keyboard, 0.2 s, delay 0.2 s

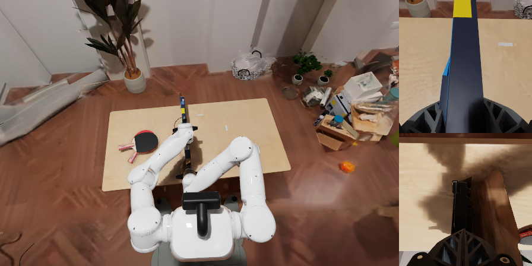R -49 1192 444, -8 76 65, -99 0 -13, 0. L -79 1171 708, -7 79 61, 99 0 12, 30. Camera 1301, 1 87 50, 100 -1 0

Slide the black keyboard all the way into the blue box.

R> a1 f2 w7 i1 L> x30
